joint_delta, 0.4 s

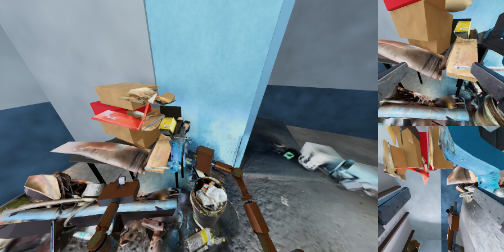R joints 118 -106 -80 -91 68 55 24, 588 -18 275, 50 87 0, 0 0 -100, 84. L joints 95 100 -61 -110 76 47 -71, 523 331 180, 98 9 -15, 9 -100 0, 84. Base. Camera 109 -2 739, 87 -4 -49, -4 -100 0

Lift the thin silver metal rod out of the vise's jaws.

B512485504
